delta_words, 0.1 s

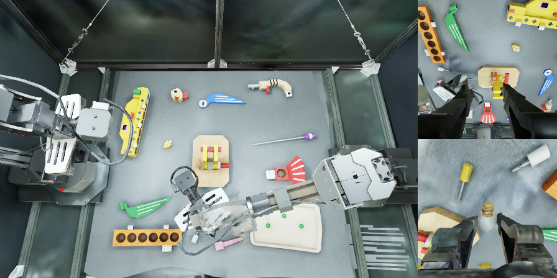R -31 775 46, -12 97 22, -85 1 -53, 25. L -242 514 152, 31 95 -1, 0 1 100, 33. Camera 828, 0 95 32, 100 0 0

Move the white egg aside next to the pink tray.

R right 16 up 19 near 11 tipaway 0 close 25 L right 0 tipaway 0 open 1
